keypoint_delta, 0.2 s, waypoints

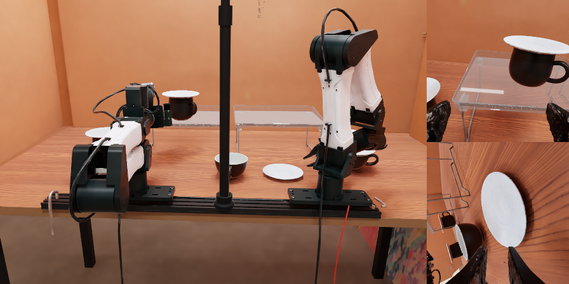R 293 371 973, -62 56 55, 41 83 -38, 18. L -193 243 1060, 5 6 100, 100 -8 -4, 96. Camera 443, 0 31 95, 100 0 0

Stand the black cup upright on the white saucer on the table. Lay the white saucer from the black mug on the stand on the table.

R483488511491505487503511490 L482475520503512494519532500
